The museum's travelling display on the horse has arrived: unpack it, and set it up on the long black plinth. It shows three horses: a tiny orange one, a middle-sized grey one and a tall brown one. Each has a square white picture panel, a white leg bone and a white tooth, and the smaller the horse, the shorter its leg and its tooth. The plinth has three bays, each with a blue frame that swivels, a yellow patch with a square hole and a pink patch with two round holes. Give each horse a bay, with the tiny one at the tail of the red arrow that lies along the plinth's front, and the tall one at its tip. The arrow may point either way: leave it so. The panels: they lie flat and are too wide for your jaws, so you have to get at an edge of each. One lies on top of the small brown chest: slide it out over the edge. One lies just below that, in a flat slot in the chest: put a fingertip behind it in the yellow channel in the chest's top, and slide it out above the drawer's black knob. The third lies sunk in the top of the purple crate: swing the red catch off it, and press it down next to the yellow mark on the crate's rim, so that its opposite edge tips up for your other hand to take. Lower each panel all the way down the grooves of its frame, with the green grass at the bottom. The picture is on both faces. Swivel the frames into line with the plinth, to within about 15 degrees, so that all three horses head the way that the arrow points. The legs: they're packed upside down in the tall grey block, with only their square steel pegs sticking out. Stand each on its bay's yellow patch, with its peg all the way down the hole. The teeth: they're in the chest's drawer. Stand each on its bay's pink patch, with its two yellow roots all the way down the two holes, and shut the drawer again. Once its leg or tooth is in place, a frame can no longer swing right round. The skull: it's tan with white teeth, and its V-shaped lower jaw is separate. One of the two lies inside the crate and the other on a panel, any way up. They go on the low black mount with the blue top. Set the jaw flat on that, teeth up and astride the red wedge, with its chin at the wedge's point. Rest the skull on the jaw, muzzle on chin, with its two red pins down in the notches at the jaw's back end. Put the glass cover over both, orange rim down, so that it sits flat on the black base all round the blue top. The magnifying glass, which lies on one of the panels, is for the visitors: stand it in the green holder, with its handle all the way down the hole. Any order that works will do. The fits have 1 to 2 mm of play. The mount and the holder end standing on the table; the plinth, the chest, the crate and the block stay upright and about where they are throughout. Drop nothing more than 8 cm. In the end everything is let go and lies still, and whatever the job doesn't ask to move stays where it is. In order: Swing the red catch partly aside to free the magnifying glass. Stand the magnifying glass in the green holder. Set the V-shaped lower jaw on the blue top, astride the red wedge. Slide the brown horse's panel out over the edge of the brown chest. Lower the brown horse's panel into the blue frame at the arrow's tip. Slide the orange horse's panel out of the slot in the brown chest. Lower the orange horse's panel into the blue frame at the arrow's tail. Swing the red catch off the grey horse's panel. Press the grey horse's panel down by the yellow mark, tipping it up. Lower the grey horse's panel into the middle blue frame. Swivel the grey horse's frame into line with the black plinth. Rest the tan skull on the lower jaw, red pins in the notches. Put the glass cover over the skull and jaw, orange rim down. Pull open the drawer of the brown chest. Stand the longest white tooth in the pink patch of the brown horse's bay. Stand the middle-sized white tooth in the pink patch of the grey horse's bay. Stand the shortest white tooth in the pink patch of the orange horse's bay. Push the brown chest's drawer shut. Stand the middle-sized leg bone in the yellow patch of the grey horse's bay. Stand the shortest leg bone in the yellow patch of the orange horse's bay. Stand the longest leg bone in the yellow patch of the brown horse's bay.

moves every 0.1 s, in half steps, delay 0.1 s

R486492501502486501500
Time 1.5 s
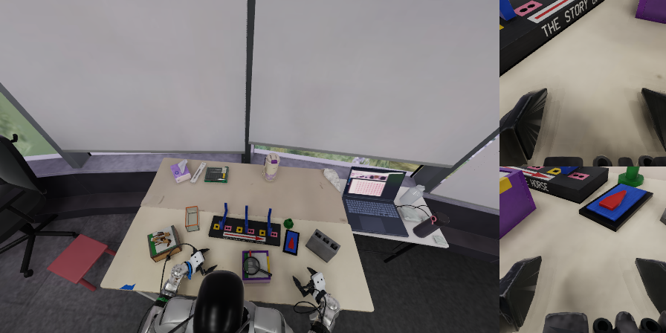C547 R565745314454537581588509546081e553716246 L464751331574543551553508416081e422723262

R473484501505470504500
R455472501507448504500
R442464500510432503500
R433464498510424498500
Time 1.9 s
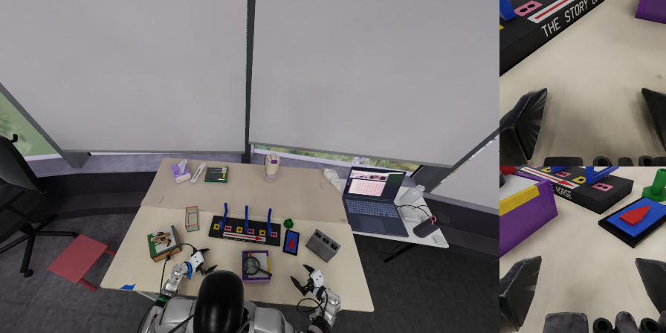C547 R559741314436533570575508565081e555715250 L464751331574543551553508416081e422723262

R430466496508422494500e541450553
R427470493506422484500
R426474495505424478500
R421482494505428473500
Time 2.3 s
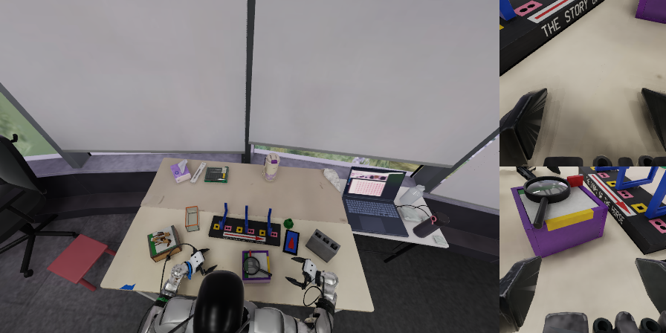C547 R549734315415536539542500591081e562708260 L464751331574543551553508416081e422723262

R424480496506432463500
R427486496506438453500
R430486498508442444500e510442540
R431490501511450438500e506438542
